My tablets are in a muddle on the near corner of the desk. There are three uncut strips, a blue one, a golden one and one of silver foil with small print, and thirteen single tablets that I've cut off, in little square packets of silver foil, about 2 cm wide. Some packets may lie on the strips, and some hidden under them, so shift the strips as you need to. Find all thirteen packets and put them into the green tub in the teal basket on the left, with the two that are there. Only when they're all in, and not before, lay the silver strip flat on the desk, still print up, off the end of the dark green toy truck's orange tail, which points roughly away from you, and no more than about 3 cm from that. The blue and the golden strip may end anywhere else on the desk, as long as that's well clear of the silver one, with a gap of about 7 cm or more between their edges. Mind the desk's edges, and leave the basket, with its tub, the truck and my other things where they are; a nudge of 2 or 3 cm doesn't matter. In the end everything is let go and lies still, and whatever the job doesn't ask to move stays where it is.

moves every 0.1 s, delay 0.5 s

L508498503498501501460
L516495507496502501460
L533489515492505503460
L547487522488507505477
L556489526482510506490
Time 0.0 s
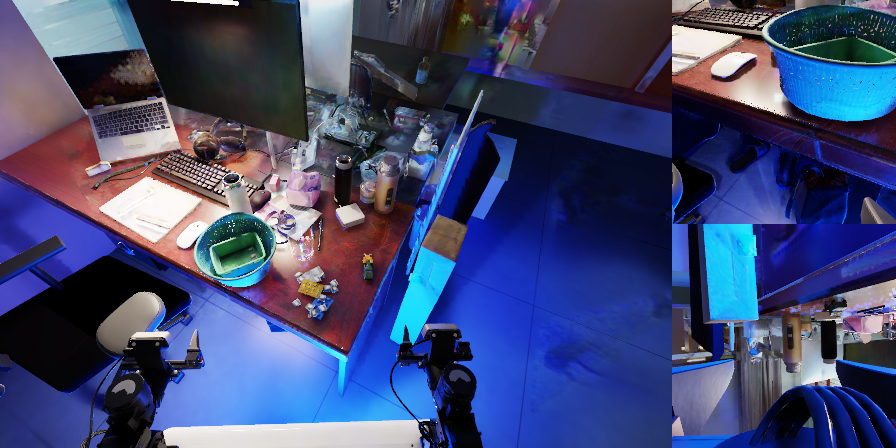C548 R553684328498527596400498498088 L405680326499522598600503500087

L558491527478512507500
L559496524474514508500
L558502520472516509500
L557504518470516510500
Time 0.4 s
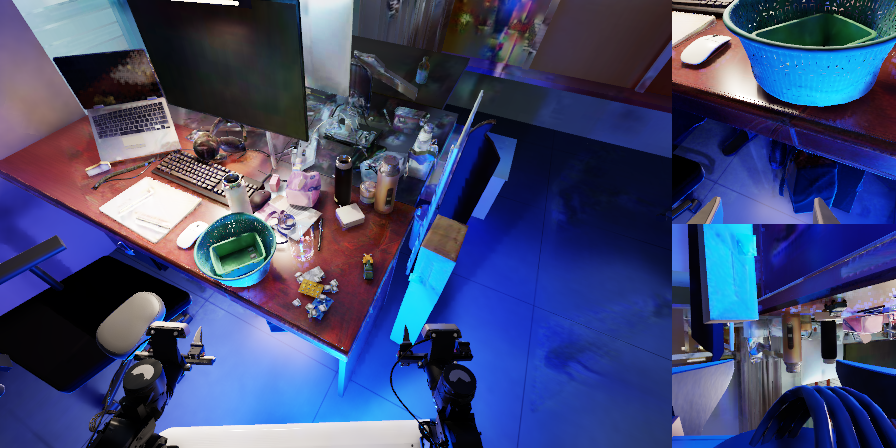C548 R553684328498527596400498498088 L412681329504532595600506494041

L557504517469517511500
L557505517470517511500
L557506515471517511500
L555506513474515509500
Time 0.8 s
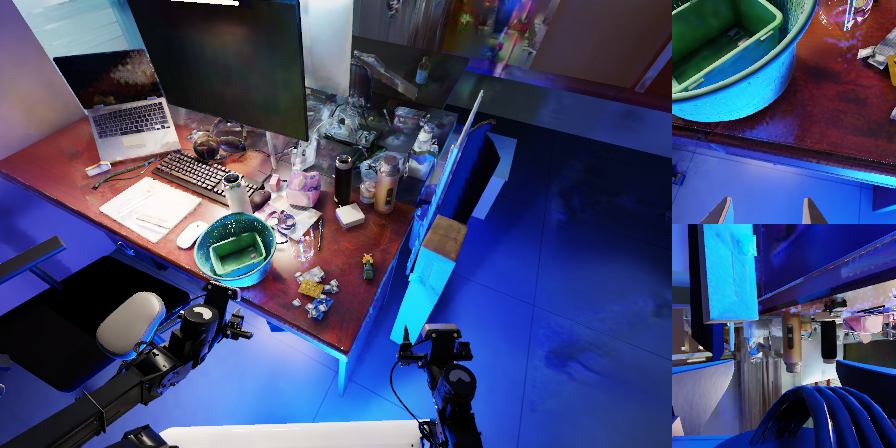C548 R553684328498527596400498498088 L436677340514559580596512474032

L553506512478513508500
L536507506485508506500
L521508500491504504500
L507502498496502502500
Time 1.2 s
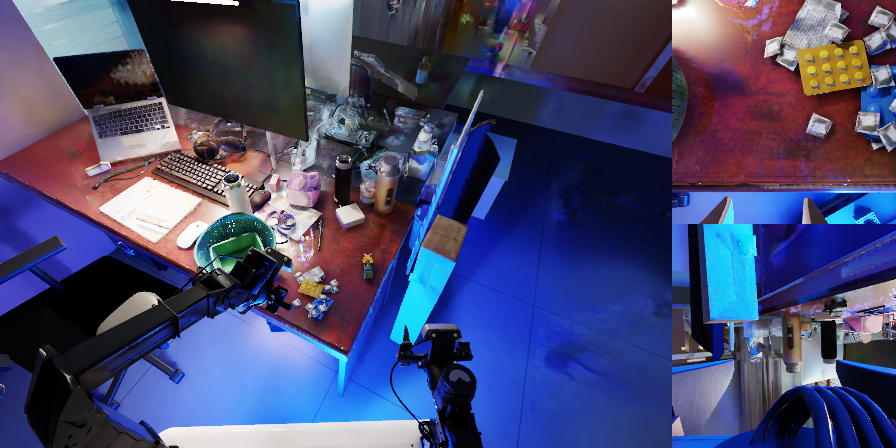C548 R553684328498527596400498498088 L463678352519588544586507449032

L501498498
L499497497
L499497497
L499497498
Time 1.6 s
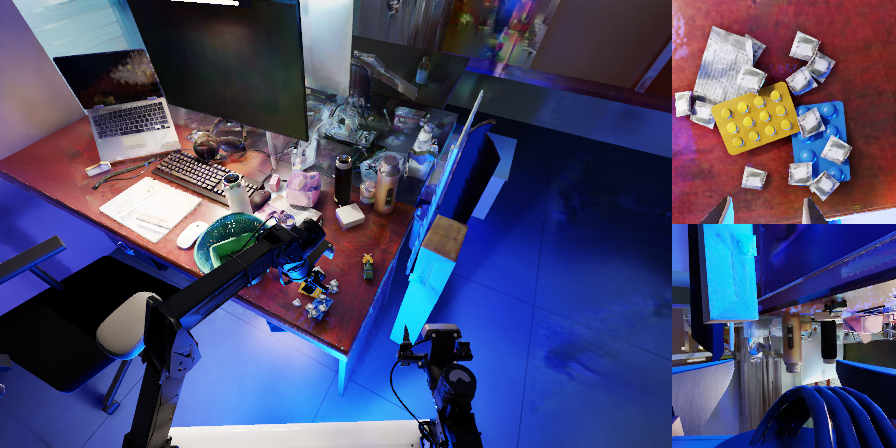C548 R553684328498527596400498498088 L482682359516597520577501437032

L499497498
L500498498
L500498499
hold
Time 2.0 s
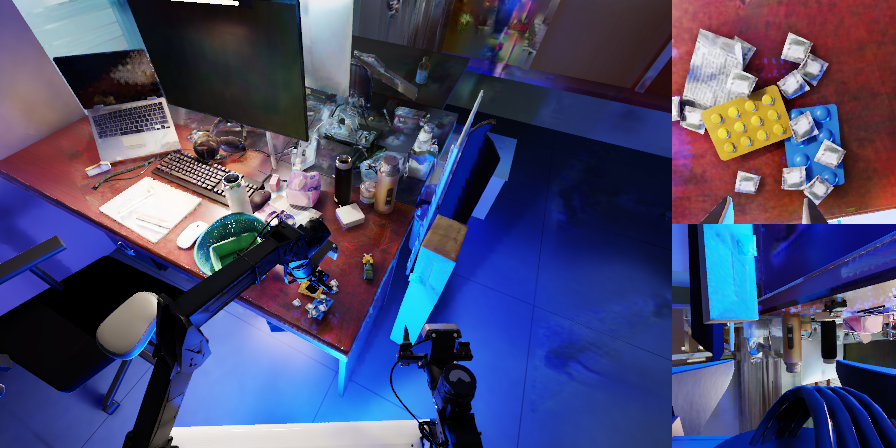C548 R553684328498527596400498498088 L483682359515597518577500436032

hold
hold
hold
L497503499500497500500
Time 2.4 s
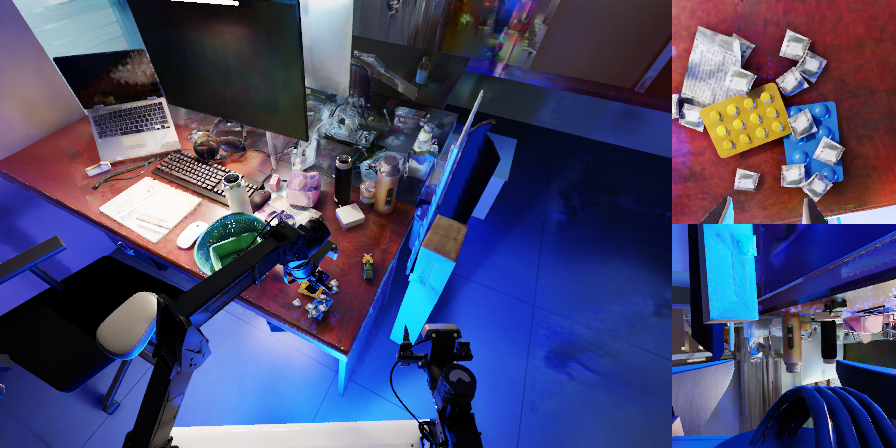C548 R553684328498527596400498498088 L483682359515597517577500436032

L493507498500494500500
L491511499500482500500
L490512501501471499500
L490512501501462500500
L491511501501458500500
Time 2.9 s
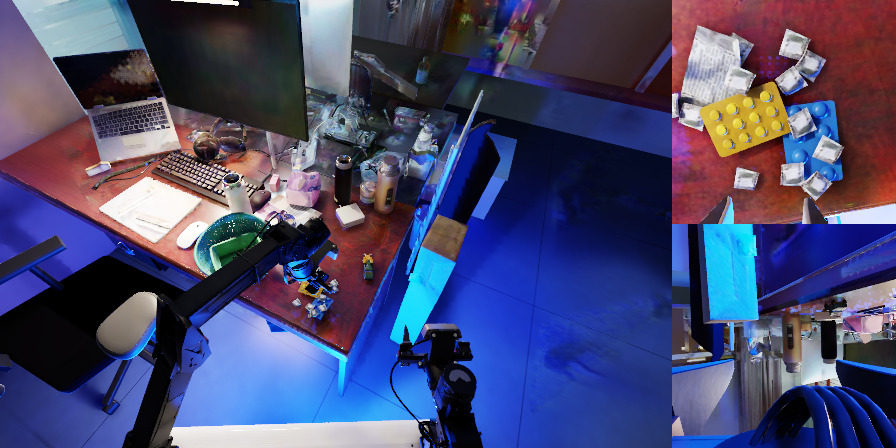C548 R553684328498527596400498498088 L483682359514597517577500436032

L491510500500457500500
L490512500500456500500
L489515499499456501500
L488516499499456502500
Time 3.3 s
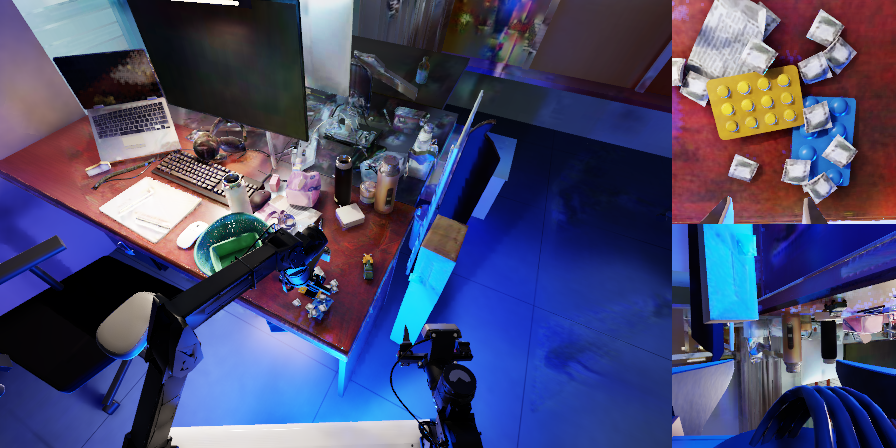C548 R553684328498527596400498498088 L479687357510598519590500456032

L489517498499458502500
L488517498499460502500
L490517498500472502500
L491515499500484502500
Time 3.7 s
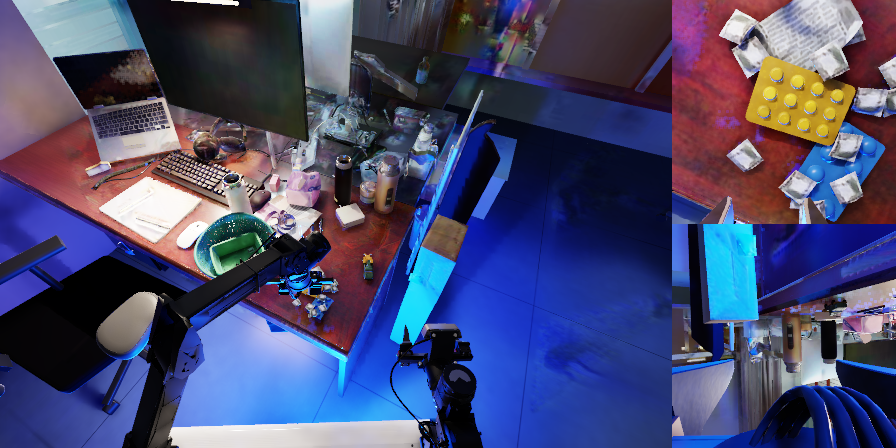C548 R553684328498527596400498498088 L476690357499598521600499507032

L493510500501492502500
L495506502501496501500
L497503502
L497502502
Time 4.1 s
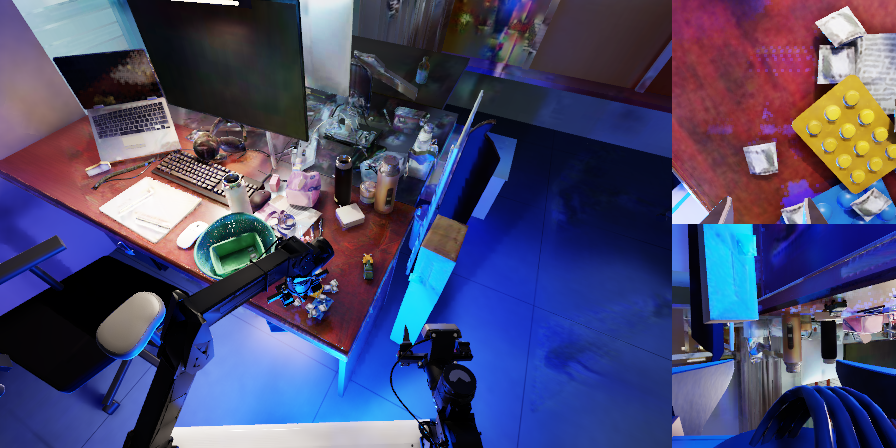C548 R553684328498527596400498498088 L473695356489598516585501552032

L497501501
L497502501
L497501501
L497501500
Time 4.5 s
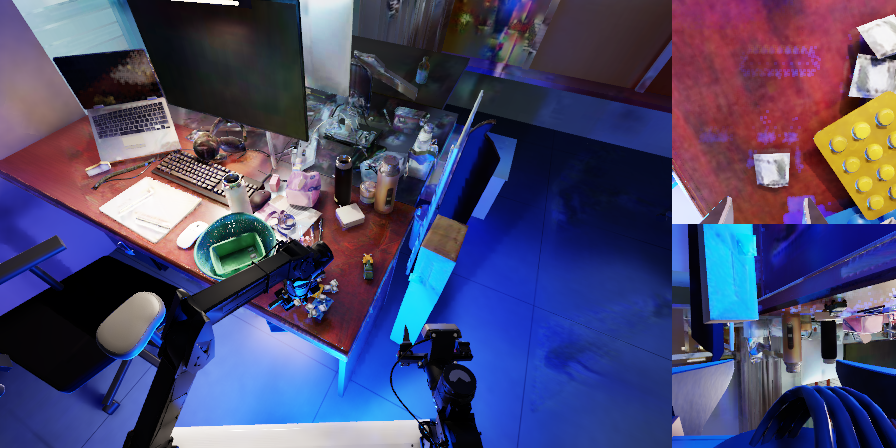C548 R553684328498527596400498498088 L472698355487598515580501560032

hold
hold
hold
hold
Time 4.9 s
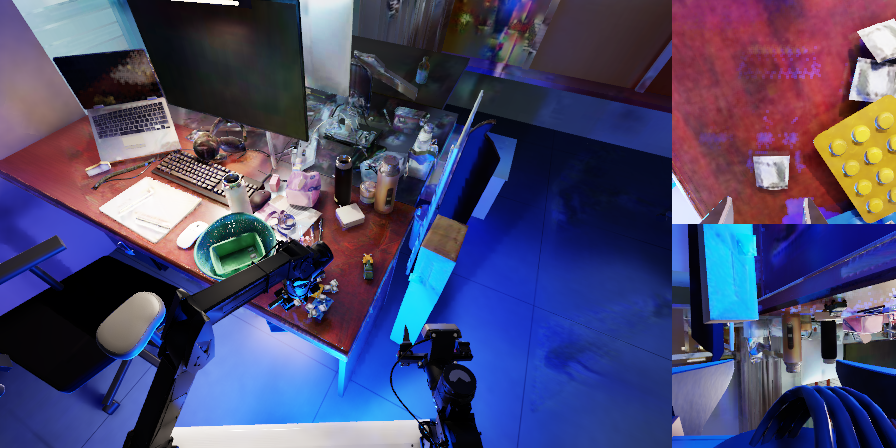C548 R553684328498527596400498498088 L472698355487598516579501561032

L501503501
L501507500
L501509500
L502510500
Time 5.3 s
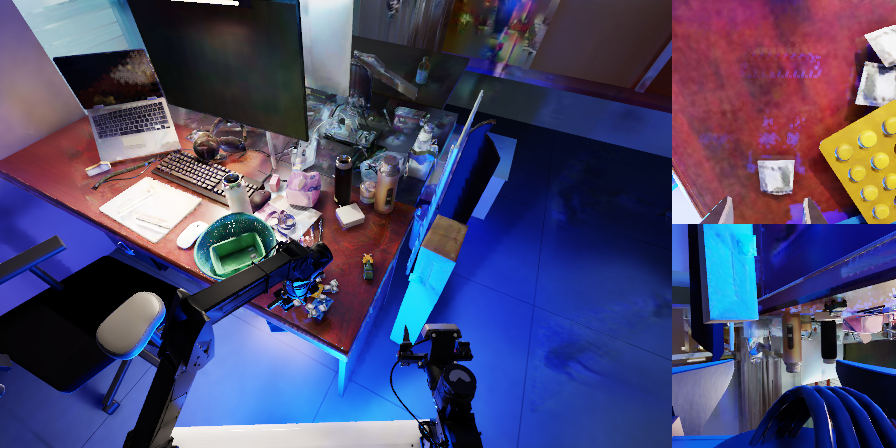C548 R553684328498527596400498498088 L471699355486598515579502561032

L501510501
L500511500
L500511500
L499511501
L498510500
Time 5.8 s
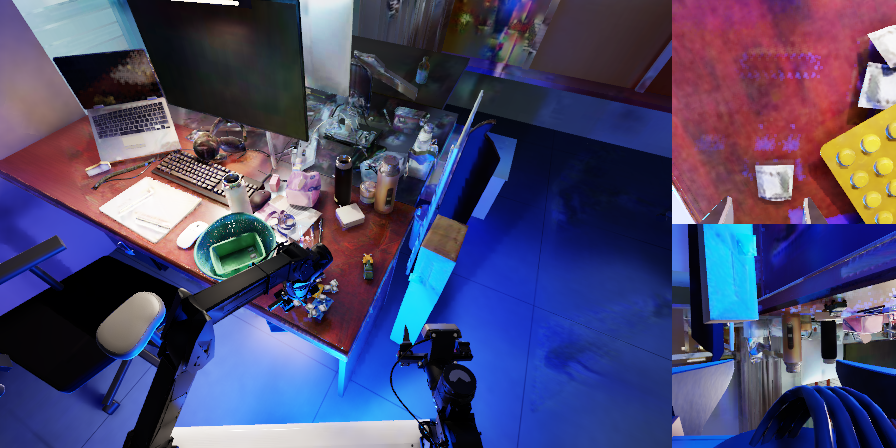C548 R553684328498527596400498498088 L471700356486598516579501561032

L498510498
L499507498
L499506498499500501481
L499506498499500501481
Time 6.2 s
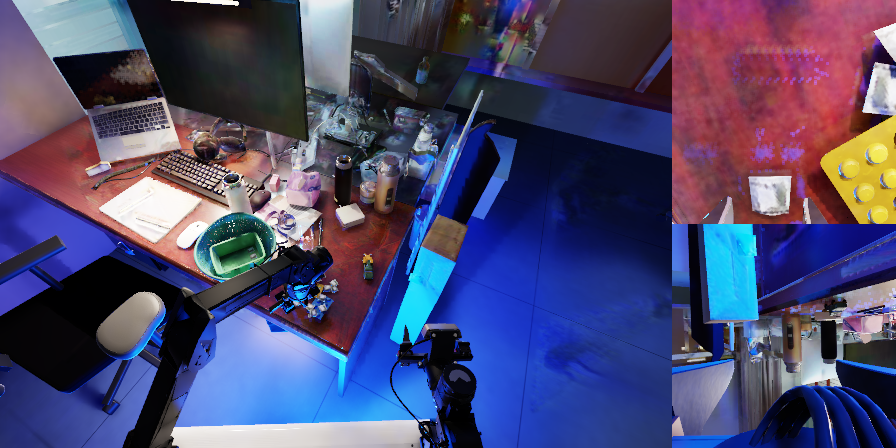C548 R553684328498527596400498498088 L472703356486598516579501561032

L499506497498500501490
L499506497498500501494
L499506497498500501494
L499505497498500501494
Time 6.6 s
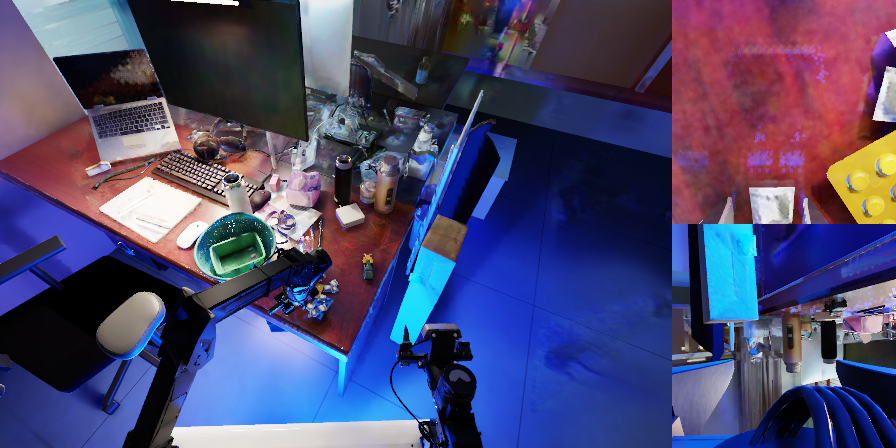C548 R553684328498527596400498498088 L471705356487598517579500562027

L499505497498500501504
L499505497
L499505497
L499505497
L499505497
L499505497
L499505497
L499505497
L498494498
L498484498
L493459502500503501500
L490439507501505500500
L479430514502509500500
L469433519502511502500
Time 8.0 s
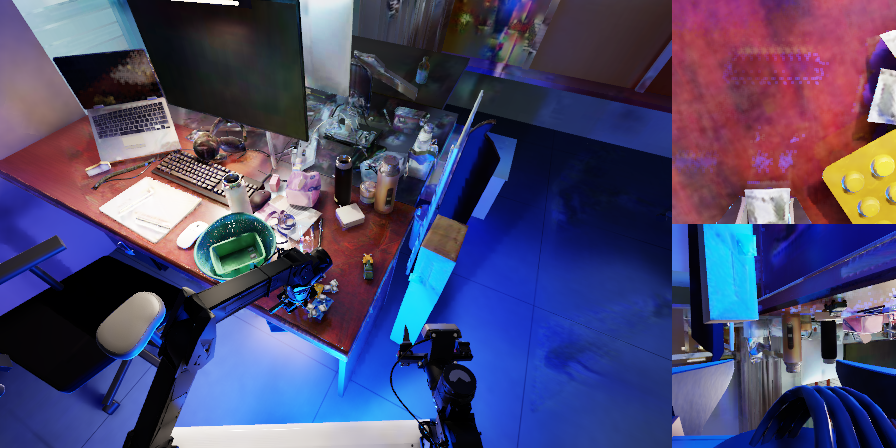C548 R553684328498527596400498498088 L471705356486598517579500562019

L457447527502514503500
L450459533502515503500
L445481539502516503500
L445496542502517503500
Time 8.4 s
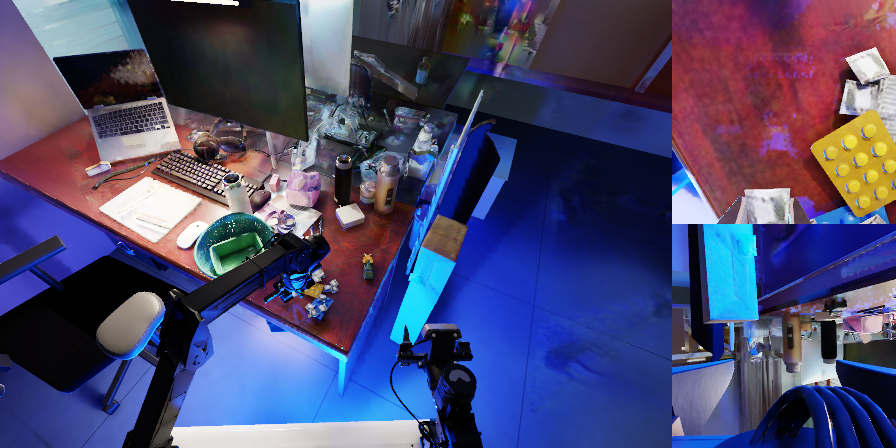C548 R553684328498527596400498498088 L469690358486598517581501559019

L452516543502517502500
L458528543503516500500
L471543538504514499500
L480551534505511499500
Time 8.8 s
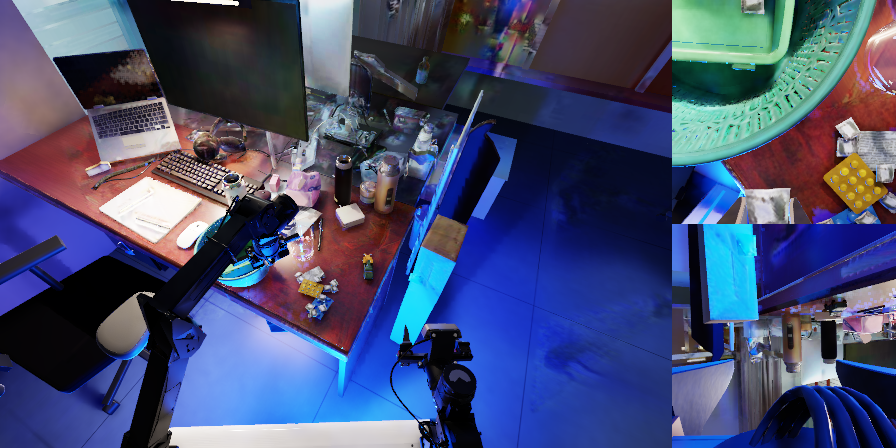C548 R553684328498527596400498498088 L452670370488597523588500547019

L493542525504508499500
L500531519504504498500
L503512510503502498514
L503497506503502498513
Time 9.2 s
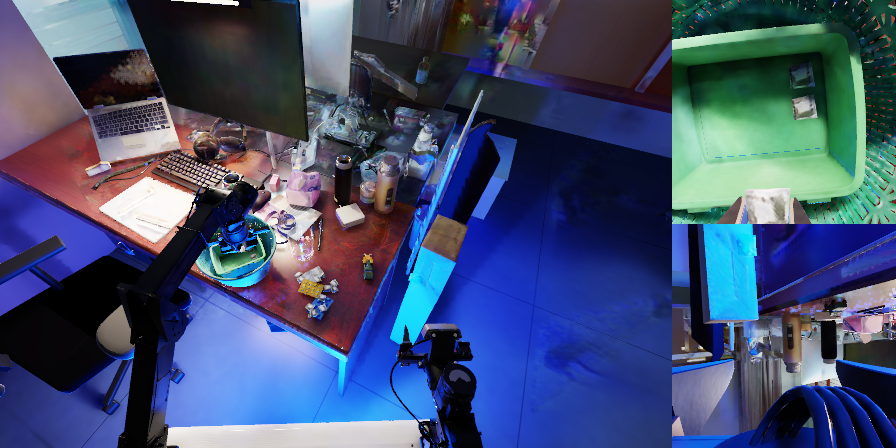C548 R553684328498527596400498498088 L431679385489596524595503533019

L502492505503501499508
L502492504503501499500
L503492504503501499500
L502492504
